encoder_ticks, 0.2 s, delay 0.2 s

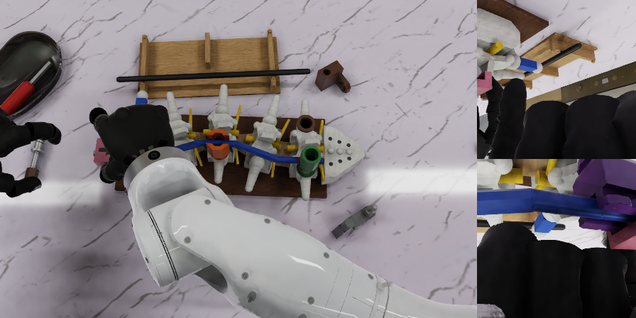R joints -70 -86 24 -88 -62 39 17, 389 189 103, 1 65 -76, -100 4 1, 33, tips -20 -118 210, -10 -159 203, -24 -125 103, -9 -127 94, 10 -120 89. L joints 117 -26 -89 -100 53 -26 18, 373 286 124, -5 -52 -86, 92 -36 17, 47, tips -17 128 202, -8 182 195, -15 136 94, 0 135 82, 16 127 79. Camera 151 -2 700, 35 2 -93, 0 -100 -2
1255,1067,2326,1043,1338,2489,2241,33,-20,-118,210,-10,-159,203,-24,-125,103,-9,-127,94,10,-120,89,3382,1748,1036,908,2654,1753,2251,47,-17,128,202,-8,182,195,-15,136,94,0,135,82,16,127,79

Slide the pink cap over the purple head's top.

1253,1073,2328,1036,1339,2487,2243,19,-21,-118,210,-10,-159,203,-24,-125,103,-9,-127,94,10,-120,89,3382,1748,1036,908,2654,1753,2251,50,-17,129,201,-8,182,195,-15,136,94,0,136,82,16,127,79
